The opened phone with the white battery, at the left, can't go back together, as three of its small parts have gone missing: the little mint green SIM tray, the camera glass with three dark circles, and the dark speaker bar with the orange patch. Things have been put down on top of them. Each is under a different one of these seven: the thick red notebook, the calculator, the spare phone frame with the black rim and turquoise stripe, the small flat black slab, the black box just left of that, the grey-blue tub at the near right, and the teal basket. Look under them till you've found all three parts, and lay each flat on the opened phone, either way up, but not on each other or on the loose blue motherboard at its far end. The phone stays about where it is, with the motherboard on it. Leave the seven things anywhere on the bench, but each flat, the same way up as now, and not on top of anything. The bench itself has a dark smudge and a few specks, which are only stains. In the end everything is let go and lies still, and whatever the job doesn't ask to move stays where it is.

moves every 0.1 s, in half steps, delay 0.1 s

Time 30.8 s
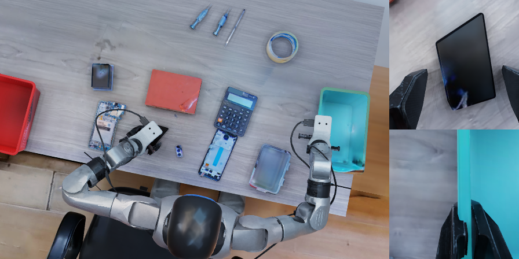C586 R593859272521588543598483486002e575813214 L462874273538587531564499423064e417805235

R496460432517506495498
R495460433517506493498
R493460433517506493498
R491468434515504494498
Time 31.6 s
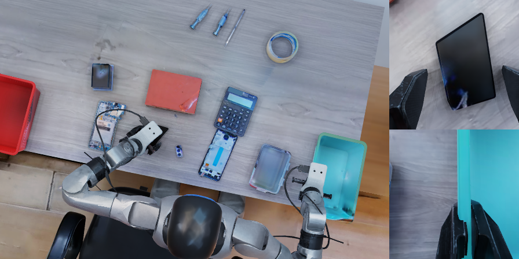C586 R588862240524587544596485477002e569815182 L462874273538587531564499423064e417805235

R508530508508498492498
R508522503502500495498
R509512507504500494498
R508504503
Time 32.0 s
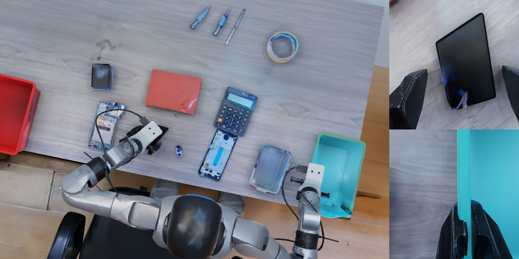C586 R589867241526584547596484476002e566817181 L462874273538587531564499423064e417805235

R506500499
R505500496499500498526
R505500496499500498526
R502502495497500499519
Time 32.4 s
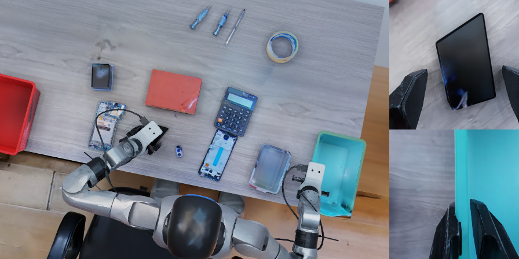C586 R590867242528583548595482476016e567818181 L462874273538587531564499423064e417805235

R499502494
R499504492
R496504491
R497504493
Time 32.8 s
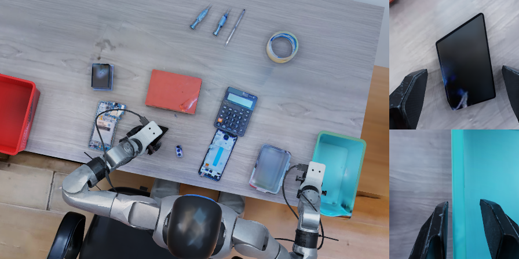C586 R590866243529583548595481475027e567818181 L462874273538587531564499423064e417805235

R497504493
R497504493
R497504493
R497504493
R497504493
R497504493
R497504493
R498502494
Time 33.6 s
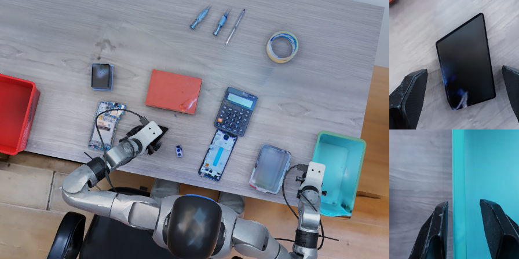C586 R590867242528583548595481476027e567818181 L462874273538587531564499423064e417805235

R498502496
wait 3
R499476498 L500478500500504500500
R497452499 L502454499500506500500
R498412501 L515446489498534501500
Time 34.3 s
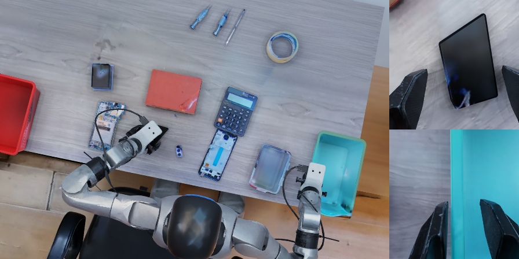C586 R590865241528584547595481476027e567817181 L461872274537588531563501423064e417804235

R499388503 L531452480496558502500
R452410501508506518500 L532472477496576506500
R406446500514512537500 L525486476496580511500
R370500498520514550500e470520465 L522498475496580511476
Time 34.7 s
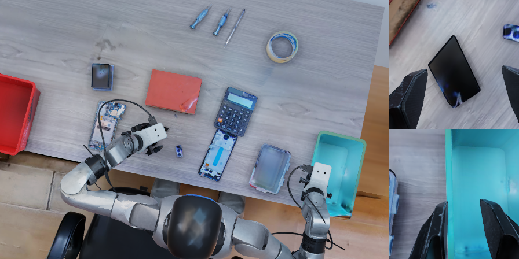C586 R587850242526584548595486473027e569814182 L467864272546587516534500406064e418800237

R366530497521514552500e451528454 L517504475497580512476
R408540503518512536514 L516504478498580512486
R449534509511504519514 L518504477500580511500
R486520504501500502508 L517504475500580511500
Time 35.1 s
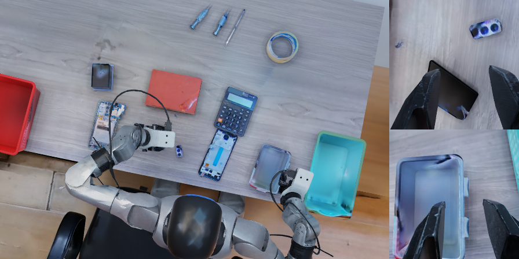C586 R568855241509582556593514465036e562819176 L472863269544590493485500401040e420805242

R494512501 L519504474502580510500
R495504498 L520502476502582510500e529534536
R496502500 L519502479504582509500e534530538
R496502500 L520500480505582507500
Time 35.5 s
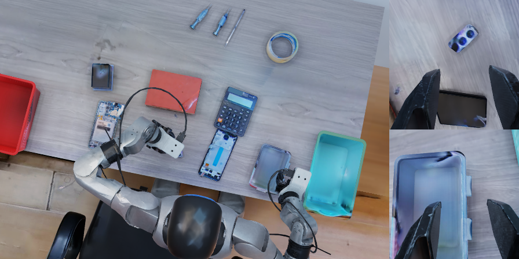C586 R567856241509583556593513465040e561821177 L477863265533591476441500420040e425810249

R496502500 L516500482505580507500
R496502500e502490495 L519506479505582507500
R494500501e504490494 L520510480505582507500
R494500501 L513516485504560505500e539498533
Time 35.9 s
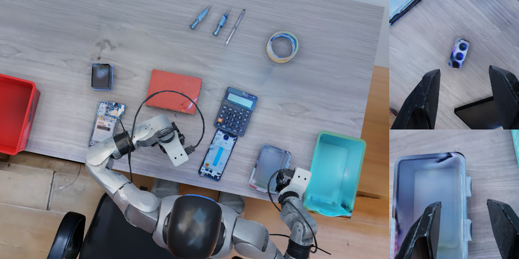C586 R568856241509582556593513465040e561821177 L482863262516593468410501457040e432814255

R494500501 L507522491502540504500e526490524
R496502500 L499518492499518503500
R497502499 L500510491498508501500
R496502500 L500502496
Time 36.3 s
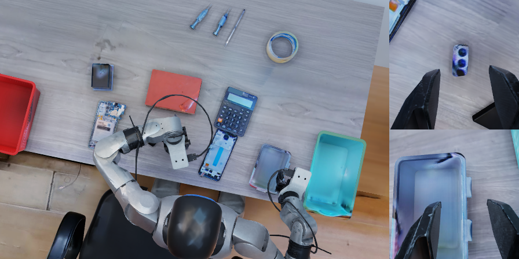C586 R568856242509582556593513465040e561820176 L483866261506594467402499478040e437814259

R496502500
R497502499
R497502499
R497502499
R497502499
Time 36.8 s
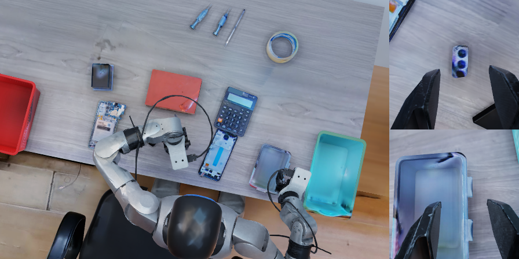C586 R567856242509582556593514465040e561820176 L483866261506594467402499479040e437814259

R497502499
R497502499
R497502499
R497502499
R497502499
R502512495501498502500 L503516501500504500500
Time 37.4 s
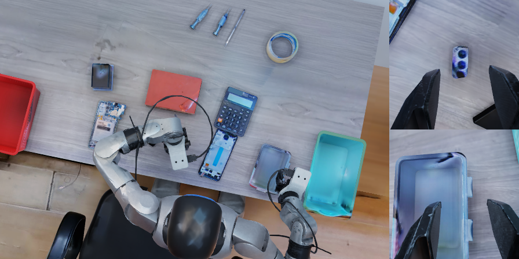C586 R567856242509582556593514465040e561820176 L483866260506594467402499479040e437814259

R507522491501496502500 L503532501500506500500
R510540487498496501500 L502542504
R510552487497496499500 L498542501e511502506
R500562491 L498534501e509496507
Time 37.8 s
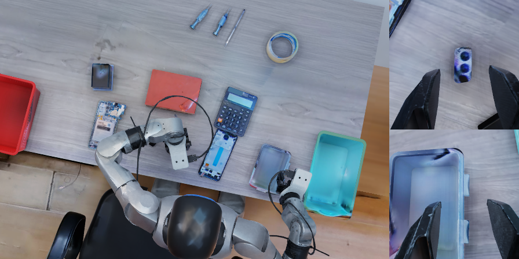C586 R568860241507582557593515467040e559822175 L484870261506594466402500481040e438816260

R496564495 L495528498
R493550499 L495522498
R494538501 L498518501
R494520501 L499516498
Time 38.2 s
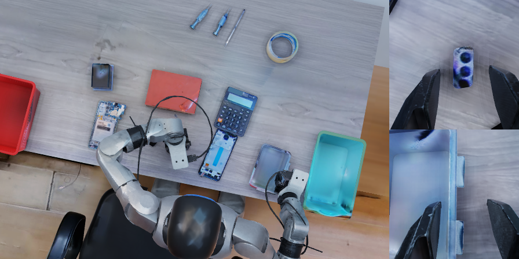C586 R569869240507582556593514467040e556825175 L484874261506594467402499481040e439815260

R494510501 L497514499
R492504501501498502460 L499510498500502500467e505494507
R494502501501498502460 L499508498498502501467e505492507
R494502501501500502473 L497508497499500503480
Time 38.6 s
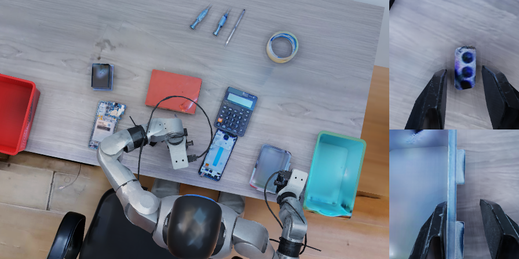C586 R568871240507582556594514468017e555825175 L484875261506594467402500483023e439815261

R496502500501500502492 L496508495497498503491
R496502500 L496508495499500503491
R496502500 L496508495499500503491
R497502499 L496508495
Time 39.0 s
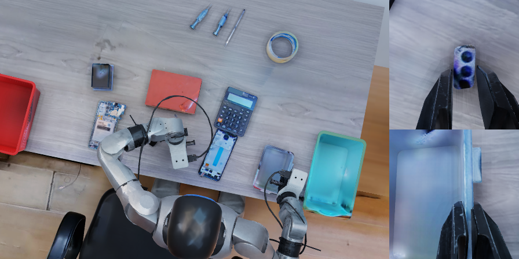C586 R568871240507582557594515468002e555825175 L484875261506594467401500483018e440814261

R496502500 L496508495
R497502499 L496508495
R497502499 L496508495
L496508495
R497502499 L496508495
R497502499 L496508495
R497502499 L496508495
R497502499 L496508495
R496502500 L496508495
R496500500 L496508495
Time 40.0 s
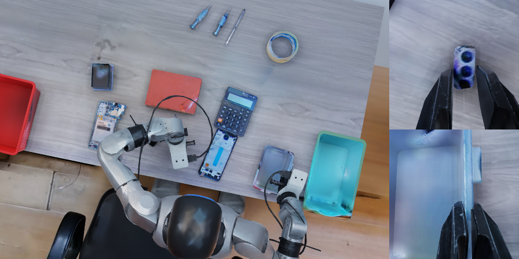C586 R568871240506582557594515468002e555825175 L484875261506594467401500483018e439814261

R496500500 L496508495
R495502498 L496508495
R496502500 L496508495
R497476499 L497486497
R497452499 L497466497
R513434534500508500499 L465450500498480501490
R524428570503518501499 L437446506497460499490
R535452605502528504499 L403464507499442498490
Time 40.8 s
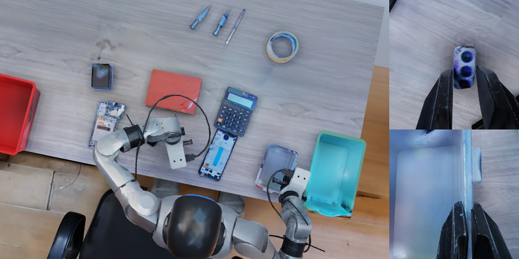C586 R570864244511582556593512464002e558826179 L479870262507594468403498475018e435810259

R540480611497536508499 L397482504498436496490
R546500622496540506499 L387492506500432496490
R547504623494540507499 L388494508500434496490
R552506624495540504499 L383496512501432497490
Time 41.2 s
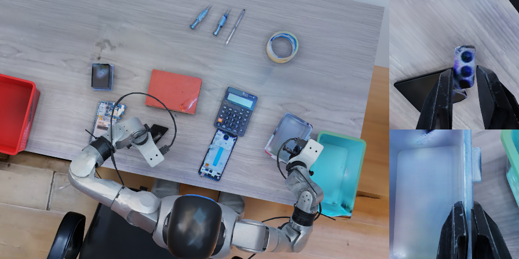C586 R577858265521581555584514447002e565829201 L459866262519594472420498439018e422800246

R554506623494542502499 L381498513501430497490
R548508601496536500499 L376498510499428498490
R542506582496530500499 L371498510499428498490
R531526561497520499499 L370502511500428500490
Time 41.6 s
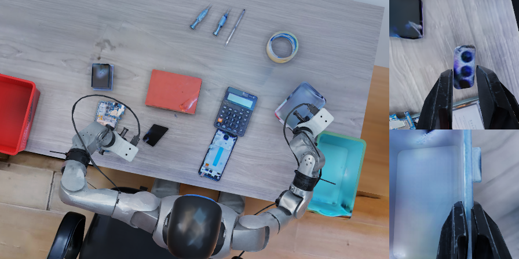C586 R585859286530583547569514430002e565826223 L438865264529594482452499412018e418793237

R523544553502514499499 L368506512501428502490
R514558531501508497499 L406512508501450502490
R509556520503504497499 L445518504501474502490
R501530517506500498499 L474512496499490503490
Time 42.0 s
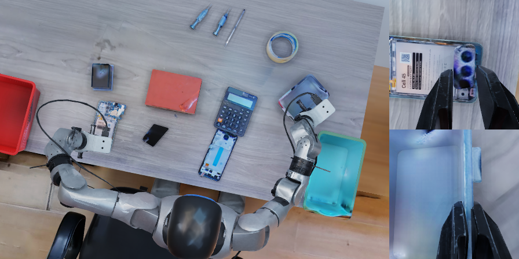C586 R588869292534584542562514423002e562824231 L422867266535594494485500401018e418795236

R497514514 L481508491498494505490
R493510505 L483502492498496505490
R494508501 L483502490498498505490
R491508500497496499527 L483502490496498506490
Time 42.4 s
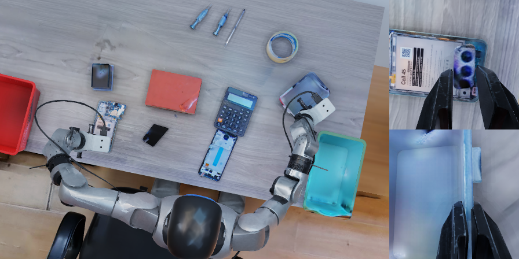C586 R589871294535582545562515423002e561824233 L421868267536593496487501401018e418796237

R491508500497496499527 L483502490496498506490
R493500505500496500519 L483504490496498506490
R494490511 L483504490496498506490
R496490511 L483502490496498506490
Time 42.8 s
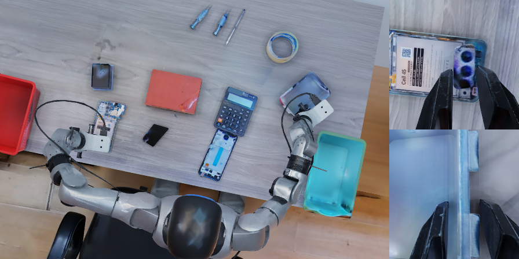C586 R588874292535583543562514423027e561825232 L421868267536593496487501401018e418796237

R496490511 L483502490496498506490
R495490509 L483504490498498505490
R495490509 L483504490498496505490
R496490511 L483502490498498505490
R496490511 L483502490496498506490
R495490509 L483502490496498506490
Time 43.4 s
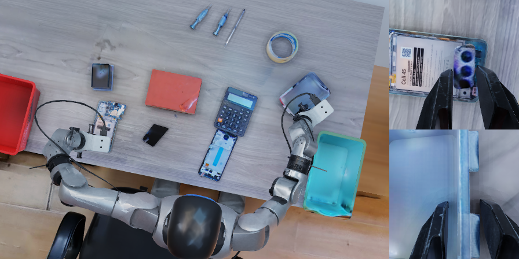C586 R588874292535583543562514423027e561825232 L421868267536593496487501401018e418796237

R495490509 L482502488496498506490
R496490511 L483502490496498506490
R494490511 L483502490496498506490
R495490509 L483502490496498506490
R495490509 L483502490496498506490
R496490511 L483502490496498506490
R494490511 L483502492498498505490
R495490509 L483502492
R495490509 L485502491
R496490511 L488502492
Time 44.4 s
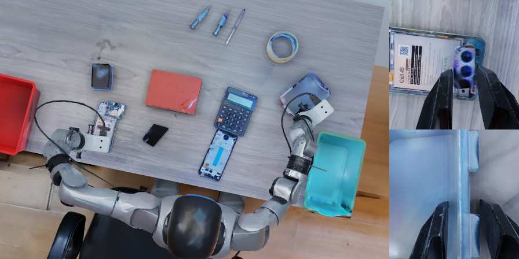C586 R588874292535583543562514423027e561825232 L420868266535594495487500401018e418796237

R494490511 L488502492
R496490511 L488502492
R495490509 L488502492
R496490511 L488502492
R496490511 L488502492
R495490509 L488502492
R496490511 L491500495
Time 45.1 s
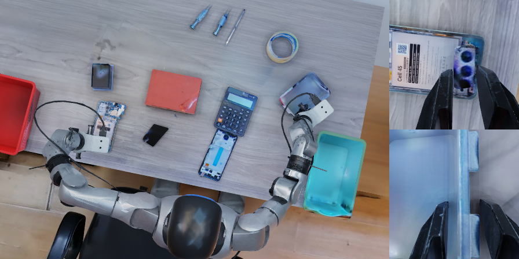C586 R588874292535583543562514423027e561825232 L420868266534594495487500401018e418796237

R496490511 L494500496
R495490509 L497500497
R495490509
R495490509
R496490511 L499508503
R494490511 L500514504
R495492509 L499520507
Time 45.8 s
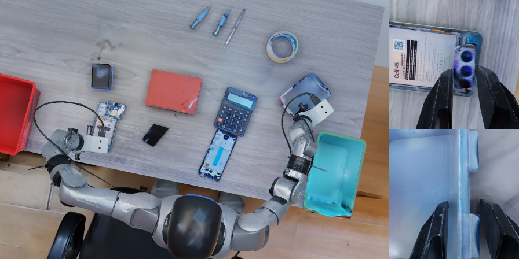C586 R588874292535583543562514423027e561825232 L419869266533594495487499401018e418797237

R495490509 L500524504
R495490509 L501520502
R496490511 L500514500
R496490511 L500508500
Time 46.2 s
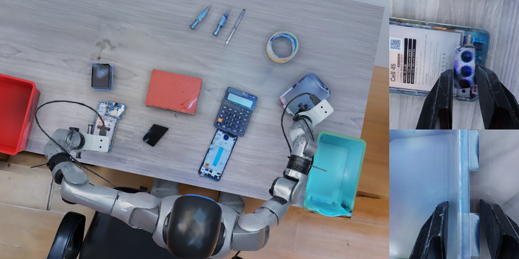C586 R588874292535583543563513423027e561825232 L419872267533594495488499401018e418799238

R496492511 L502506499
R496490511 L502504499499500498514
R496490511 L502502499499502498508
R496490511
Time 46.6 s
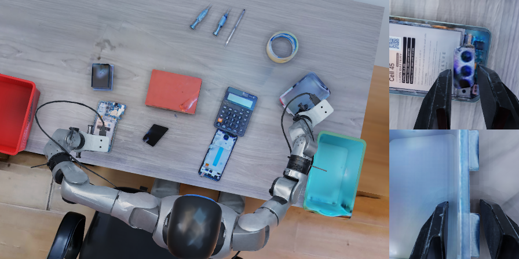C586 R588874292535583543563513423027e561825232 L418872267533594495487499401023e418800238

R496490511 L504502500
R496490511 L505502502
R496492511 L504502500
R499494507 L504502500
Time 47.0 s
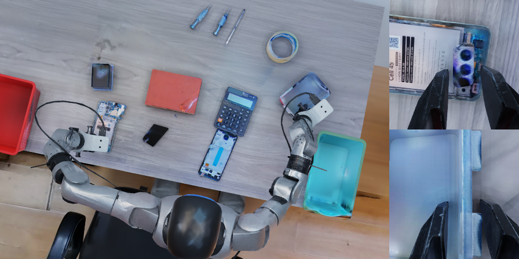C586 R588873293535583543563513424027e561825232 L418872266533594495487499401025e418800238

R500496504 L504502500
R500496504 L504502500
R500496504 L504502500
R500496504 L504502500
R500496504 L504502500
R500494504 L504502500
R499496503 L504502500
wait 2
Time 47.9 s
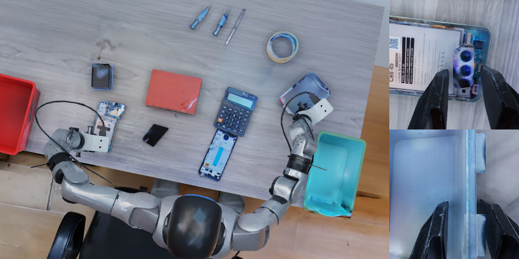C586 R588873293534583544563514424027e561824233 L418872266533594495487499401025e418800238

hold
hold
hold
hold
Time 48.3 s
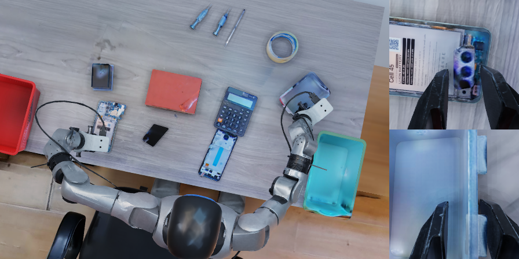C586 R588873293535583544563514424027e561824233 L419873267534594495487499401025e418800238

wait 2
R502476499 L500486500
R502452499 L500472500
R498414501 L501464502
R498390501 L499464503
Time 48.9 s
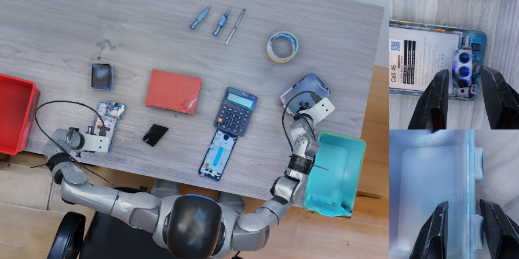C586 R588868293535583544563513424027e562823232 L419870266534594494487499401025e418799238

R478402494496474502500 L500478504
R459424485494448502500 L499488503
R443466475490426502500 L500494504
R433492472488416503500 L500496504
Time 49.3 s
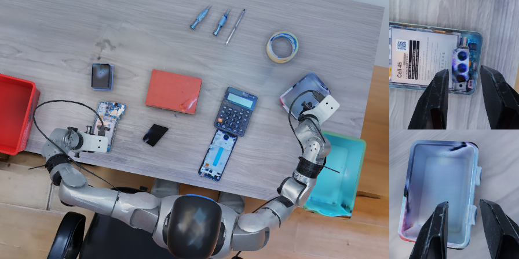C586 R586852292528583547575511435027e566819231 L419867266534594494487498401025e418796237

R429512468485412500540 L498496505
R432516464484414498540 L498494505
R438518462485416496540 L498494505
R439520461484416494522 L498496505
